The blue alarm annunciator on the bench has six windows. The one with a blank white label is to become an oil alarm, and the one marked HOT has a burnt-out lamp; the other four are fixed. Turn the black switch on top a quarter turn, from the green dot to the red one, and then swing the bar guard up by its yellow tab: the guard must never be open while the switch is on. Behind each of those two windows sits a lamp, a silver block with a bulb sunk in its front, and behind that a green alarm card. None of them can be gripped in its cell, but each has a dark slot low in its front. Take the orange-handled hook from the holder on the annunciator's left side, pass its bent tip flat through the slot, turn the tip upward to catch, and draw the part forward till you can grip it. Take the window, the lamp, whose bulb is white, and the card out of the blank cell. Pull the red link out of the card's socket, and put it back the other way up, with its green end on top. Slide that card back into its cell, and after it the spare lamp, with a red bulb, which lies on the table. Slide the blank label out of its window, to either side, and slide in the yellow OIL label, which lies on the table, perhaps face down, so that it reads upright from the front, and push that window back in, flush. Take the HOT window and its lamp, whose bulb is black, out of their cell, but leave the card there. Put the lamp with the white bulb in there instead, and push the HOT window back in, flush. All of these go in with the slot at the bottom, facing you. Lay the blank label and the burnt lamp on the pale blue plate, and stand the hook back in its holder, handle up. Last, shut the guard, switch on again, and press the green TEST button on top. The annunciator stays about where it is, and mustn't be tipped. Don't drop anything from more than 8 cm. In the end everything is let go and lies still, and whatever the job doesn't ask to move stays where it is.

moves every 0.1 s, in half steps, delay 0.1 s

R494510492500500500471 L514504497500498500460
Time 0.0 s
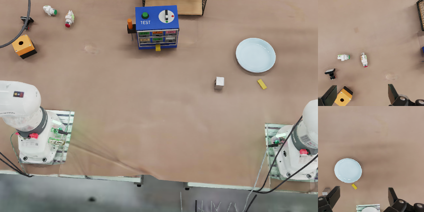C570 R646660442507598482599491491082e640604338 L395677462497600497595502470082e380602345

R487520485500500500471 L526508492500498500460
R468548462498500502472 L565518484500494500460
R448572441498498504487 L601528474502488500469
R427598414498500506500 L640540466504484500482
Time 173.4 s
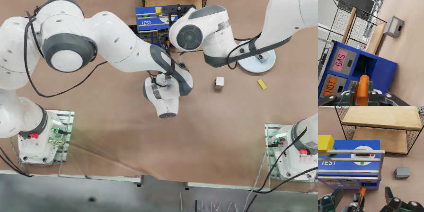C570 R513718409495577564600500508073e613607333 L507748410500518598545588484017e440636347

L494510502491490382490
L496508500492490390490
L496504492493492412490
L497500486494492432490
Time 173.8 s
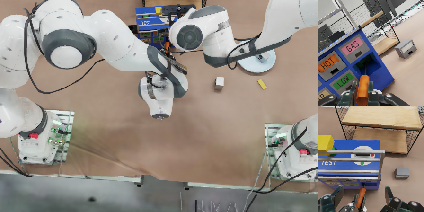C570 R513718409495577564600500508073e613607333 L507751410507518598586548485017e439636349

R500510500 L498498474496494458490
R500522502 L500494466497496476490
R500548506 L498492458499498488490
R499574510 L497492452502496492490
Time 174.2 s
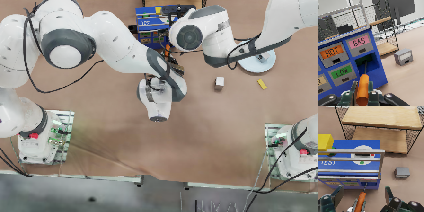C570 R514719409495577564600500508073e613607334 L508752406510519598595529485017e439636349

R497598514 L497490448502496494490
R493614516 L499490444502494494490
R489614519 L499490442502494494490
R483608523 L499490442502494494490
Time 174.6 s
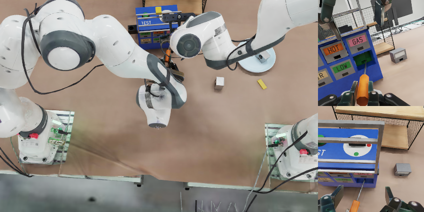C570 R516732410496577564600498509073e610611340 L508752399511520597595528484017e440635347

R478588527 L497492448502494494490
R476572529 L495492454502492496490
R476550527500500506500 L496492466502492496490
R477534525500500506500 L494492474502492496490
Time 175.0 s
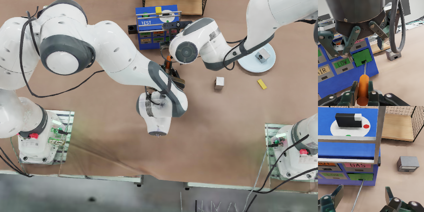C570 R516745413497577563600497509073e605618347 L509752392512520597595528483018e441635344

R479520521500500506500 L493492486502492496490
R481510515502500508500 L494492492502492494490
R481506511502500508500 L494492496502492494490
R482504505502500508500 L494492496502492494490
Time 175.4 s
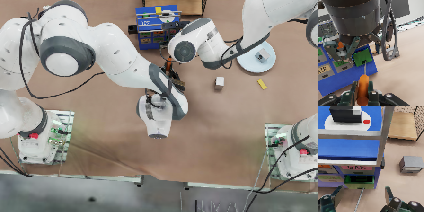C570 R515749416497577563600497508073e604621350 L509752390512520597594528483017e441635343

R484504503500500506500 L494492496502492496490
R484504503500500506500 L494492496502492496490
R484504505500500506500 L492492496502492496490
R486504503500500506500 L494494500502492496490
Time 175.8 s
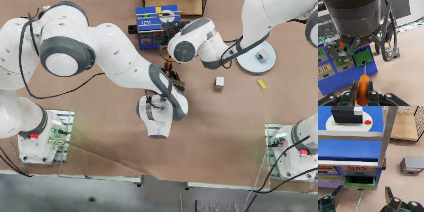C570 R515749416497577564600497509073e603621350 L509751389511520597595527484017e442635343

R490504503 L498498502
R496504500 L500500504
L500500506
L500502504
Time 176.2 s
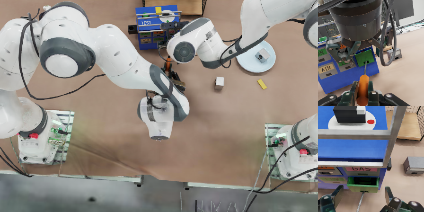C570 R513749416495577564600499509073e603622351 L509750389509519598596525487017e442635342

L498502504
hold
hold
hold
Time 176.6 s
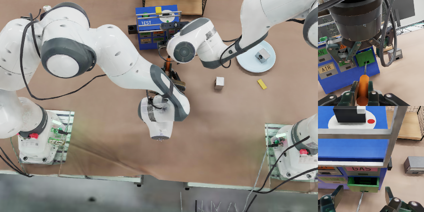C570 R513749416495577564600500509073e603622351 L508751389508519598596525487017e442636343

R502496500500500500462
R502496500500500500462
R502496500500500500463
R502496500500500500479
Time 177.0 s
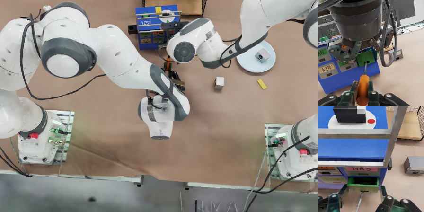C570 R513749416495577563600500509053e603622351 L508751389508518598596526487017e442636343

R504496502502502500486
R504498502502502500486
R504498502502502500486
R504498502
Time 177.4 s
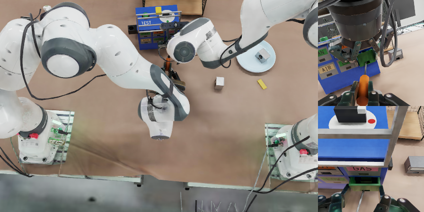C570 R513749416494577563600500509050e603622351 L508751389508518598596526487017e442636343

R504498502
R504498502
R504498500
R504498502
R504498502
R504498502 L500500500500502508490
R504498500 L498498500501504514490
R504498500 L496494502500506540490
R504498500 L492492502502508564490
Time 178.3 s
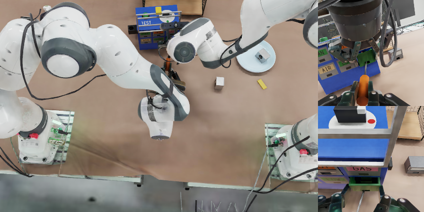C570 R513749416494577564600500508050e603622351 L508751389508518598595528487017e442636343

R504498500 L492486502501508590490
R504498500 L492480502502510608490
R504498500 L496474502503510618490
R504498500 L496474500503510622490
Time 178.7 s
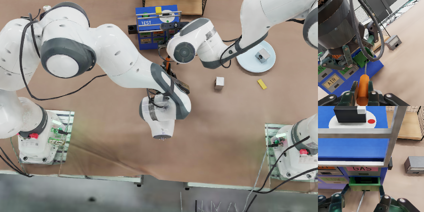C570 R513749416494577564600500508050e603622351 L507750390504519598574566484017e442636342

R504498500 L494476500503510620490
R504498500 L494478498503510616490
R504498500 L492482498503508594490
R504498500 L492486498502504574490
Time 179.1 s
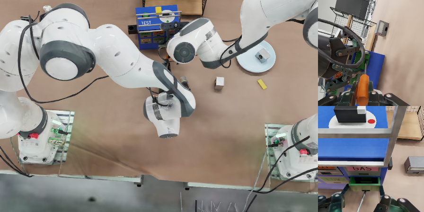C570 R513749416494577564600500508050e603622351 L507747390499518598524595483017e442635341

R504498500 L492492494501502548490
R504498500 L491494490502498530490
R504498500 L495496484501498518490
R504498500 L497498476501498512490
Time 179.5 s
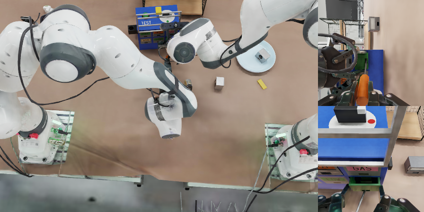C570 R513749416494577564600500508050e603622351 L507746390497517598502598483017e443635340

R504498500 L500498470501498510490
R504498500 L504498466500498508490
R504498500 L504498468500498508490
R504498502 L504496474502498508490
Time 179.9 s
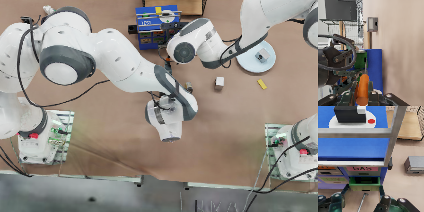C570 R513749416494577564600500508050e603622351 L508746386497518598501598482017e443635338

R504498502 L501496484502496508490
R504498502 L500496492502496508490
R504498502 L498496496502496508490
R504498502 L498496498502496508490
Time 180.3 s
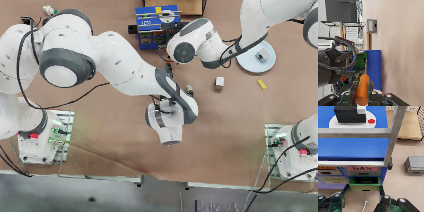C570 R513749416494577564600500508050e603622351 L508746384498517598501598483017e444636336

R504498502 L498496498502496508490
R504498502 L498496496502496508490
R504498502 L500498496500496506490
R504498502
R504498500
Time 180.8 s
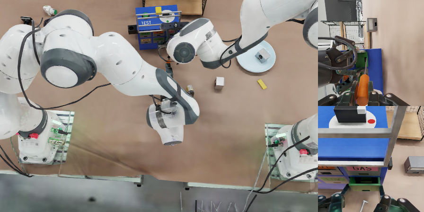C570 R513749416494577564600500508050e603622351 L508745384496517599498599483017e444636337

R504498500
R504498502
R504498502
R504498502
R504498500 L498500498
R504498498 L498500494
R504498494 L497500488
R505498488 L499498482
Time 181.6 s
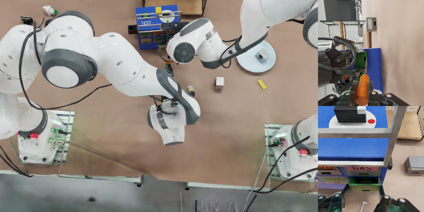C570 R513749416495577564600500508050e603622351 L508745383495517598498599483017e444637336

R505498486 L499498482
R507498480 L499498480502498500490
R506496474 L499498480
R506496472 L501500480
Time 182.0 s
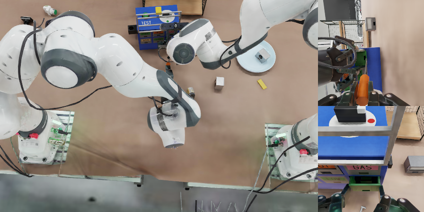C570 R513749416495576564600500507050e603622351 L508745381494517598497598483017e445637336

R508496467 L503500478
R508498465 L503500478500498500490
R508498467 L503500480
R506498466 L503498480
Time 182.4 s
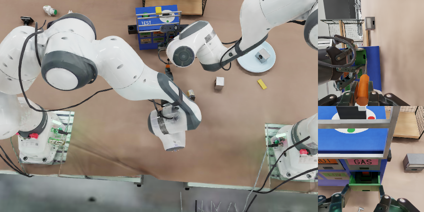C570 R513749413495576565600500507050e603621350 L507745378493517598497598483017e445637335

R506498466 L503498482
R506500468 L503500482
R506500466 L503500486
R506498466 L503500490
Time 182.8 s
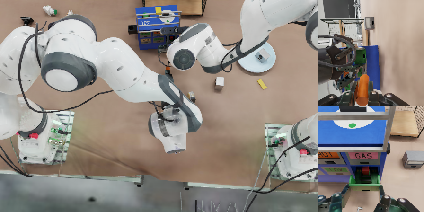C570 R513749411495576565600500507050e603620349 L507745376492518598497598482017e445637334

R506498468 L502500494
R506498472 L502500496
R505498476
R503498480
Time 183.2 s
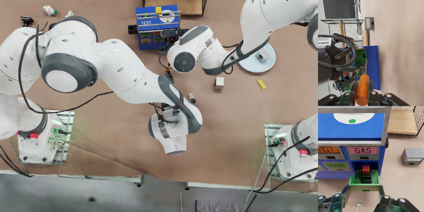C570 R514749409496576565600500507050e603620348 L508745375492517598497598482017e446638334

R501498482
R499496484
R497496484
R495498486
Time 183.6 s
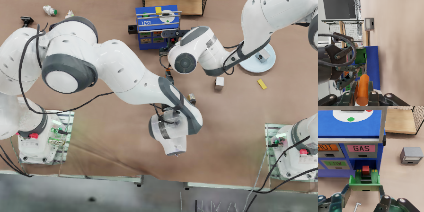C570 R515749408496576565600499507050e603619347 L508745374493517598497598483017e446638333

R495500490
R498502494
R498504496
R498504498
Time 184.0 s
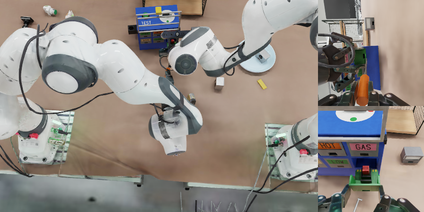C570 R514748406495576565600499508050e603618347 L508745375492517598497598483017e446638333

hold
hold
hold
hold
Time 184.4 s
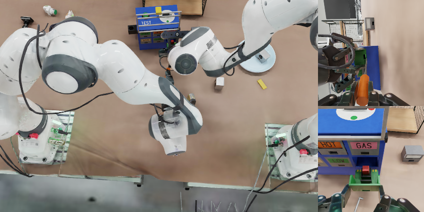C570 R514749406495576564600500508050e603618347 L508745375493517598497598483017e446638333

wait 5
R498500500 L492498496
R498500498 L482498493
R499500490 L453492485
R501500482 L427486478
R501500476 L388474476502502500490
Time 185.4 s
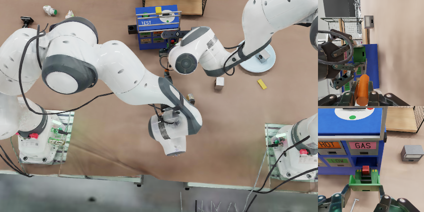C570 R514749406495577564600500508050e603618347 L505746374491518598498598482017e446637333

R502498472 L362458478
R500498468 L341442487502504498490
R500496466 L329430496502504498490
R487496441 L322426504500504496490
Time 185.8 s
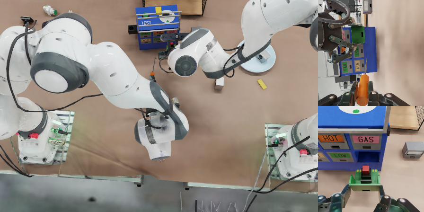C570 R513750403494577563600500509050e602618346 L488746370489517598499599483017e442631331

R475498415 L320428508
R459512388 L326436510498504494490
R448530371504504500490 L334438510498504494490
R451548387504504498490 L364446510498504496490
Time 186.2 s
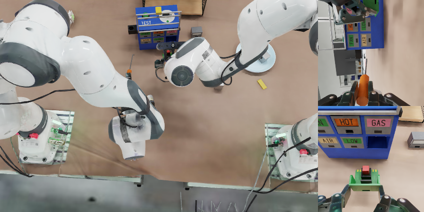C570 R508750391493578562600501510050e600619344 L464739369488516598500599484017e431619330

R459566410 L394454508498506496490
R473562451 L432464508498506498490
R479550483 L460474506
R482532505 L478482505
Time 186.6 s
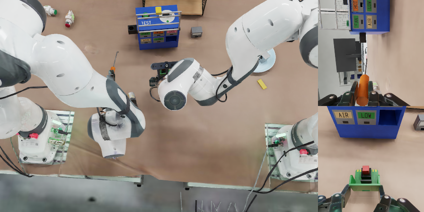C570 R504756375494578563599499510050e594621341 L450734370488516598501599484017e421611326

R483520513504504502490 L486488505
R485512513504504504490 L488490503
R485510511504504504490 L488490503
R486508509504502504490 L492488502
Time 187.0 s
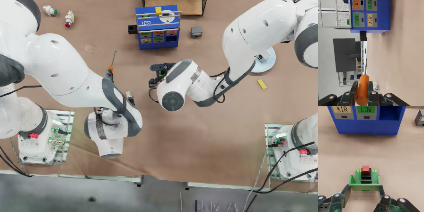C570 R504759375495578562600499509050e592623342 L448734370489517598502598483017e419609326

R486508509 L498490502
R486510507 L502494500
R488508505 L504498500
R490506501 L506502500
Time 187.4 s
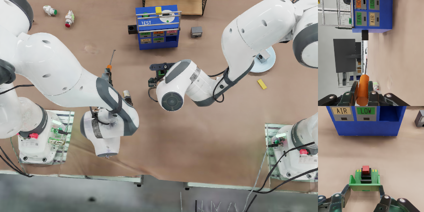C570 R503759377495577563600500508050e591624342 L447732370490517598503598483017e416608325

R494502498 L504504500
L504504500
R500496500 L504504500
R502496500 L504504500
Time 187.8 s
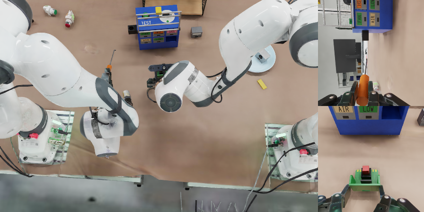C570 R502760376495577564600500508050e590625343 L447732370490517598502598483017e416607324

R504496502 L504504500
R504496502 L504504500
R504496502 L504504500
R504496502 L504504500
R504496502 L504504500
R504496502 L504504500
R504496500 L504504500
R504496500 L504504500
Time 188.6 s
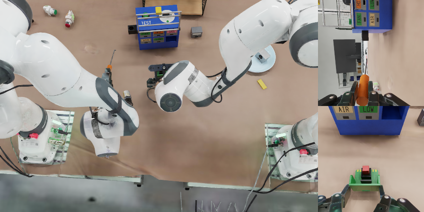C570 R502760377495577564600500508050e591625343 L447732370490518598502598483017e416607324

R504496498 L502504500
R504496498 L500504500
R504496498 L500506500
R504496498 L500504500
R504496500
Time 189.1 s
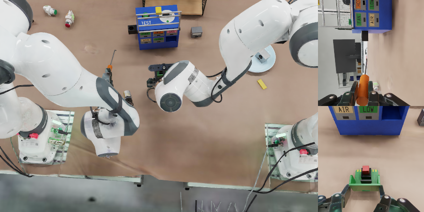C570 R502760377495577564600500508050e591625343 L447732370490518598501598482017e416608325

R504498500
R504498500
R504500498
hold
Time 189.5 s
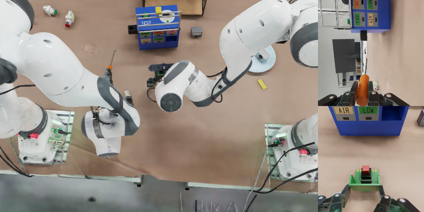C570 R502760377495577564600500508050e591625343 L447733370490518598501598482017e417608325

hold
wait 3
R500504498500502500490 L500494502496500492490
R500508498502502502490 L498492504491498486490
R500518496504504502490 L497482512476494467490
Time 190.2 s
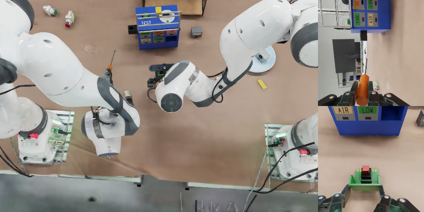C570 R502760376495577564600500509050e591625343 L448733370490519598501598482017e415607325

R500526494506506502490 L495470520461488448490
R500530494506504502490 L486448535448480431490
R496534494 L474424544443472419490
R494532496 L469410548443464415490
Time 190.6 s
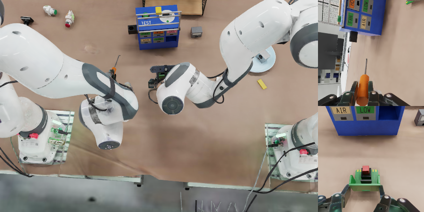C570 R503761376494575565600501507050e591625343 L451735371490542590524589462017e401602320

R494530500 L470410544441460415490
R494526502 L474420540441452419490
R492522502 L480436537441444423490
R492520500502504500528 L490448539444436429490
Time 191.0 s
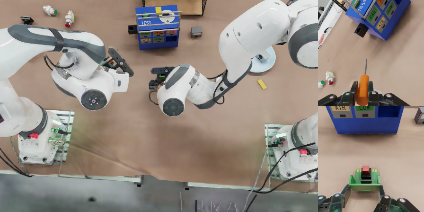C570 R503762376494575566600501507050e590626343 L448724379494570571564557449017e370599306

R490520501500504500528 L498458540444430433490
R490516499500502500528 L507460544448422437490
R488510499500502500518 L517456549452418441490
R490486495500502500507 L523450555459412446490
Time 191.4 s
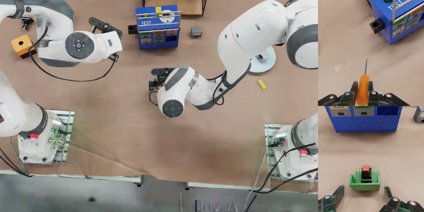C570 R504763375495575566600501506074e589626343 L446719386498589546593519469017e359600305

R491466488 L527450557463408450490
R495440478 L528456560467402456490
R500418470 L530462566470396462490
R506412474486502493500 L532466570472392466490
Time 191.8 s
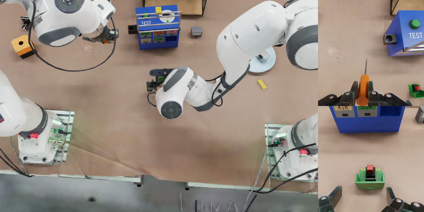C570 R501761374494575566600502506077e589626342 L449712393505595529599491512017e359600308

R517414479473502488500 L534468574472390468490
R522432497449502483500 L534470576472390468490
R519450511429502480500 L536472576470390468490
R508470542413498487460 L536474574466390470490
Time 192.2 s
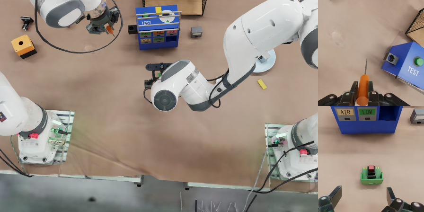C570 R502751370502583555600496503077e594621341 L452707403509598520576481562017e366598313

R494486562406496495460 L538474574462392472490
R482504569416494507460 L542476576456394474490
R472522564427494514468 L549478581453398477490
R466530536449496517482 L559484591455412481490
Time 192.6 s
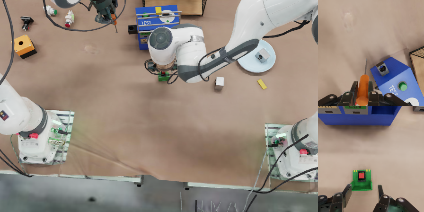C570 R506748380508598519599491506041e603622351 L456704412515599508532488594017e374597320

R463528510465498516494 L568492598457424484490
R463512492477498513500 L571500592469446490490
R465496484485496511500 L569504584478464493490
R471484488488496509500 L555504557486478495490
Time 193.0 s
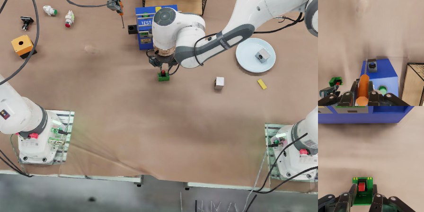C570 R505754384504600504600496507029e606629361 L462703423520598497498504600017e384599331

R476480493492498508500 L540498536490484495490
R480482497492498506500 L523490519492488494490
R482484499492498506500 L514484507494490492490
R486486501494498506500 L510482503496490492490
